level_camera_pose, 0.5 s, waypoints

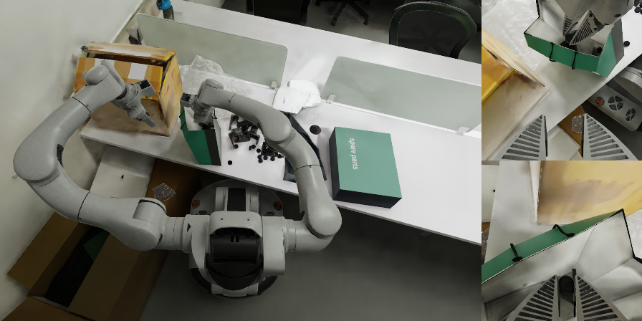R -185 1121 821, -26 91 33, 30 -25 92, 20. L -349 976 709, 13 96 23, 57 12 -81, 47. Camera 1294, 1 88 47, 100 -2 0
R454780455474591533530475592020 L413744427513596523557512419047

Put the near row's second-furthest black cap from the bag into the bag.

R453780455473591533530475592035 L413744427514596523556511418048
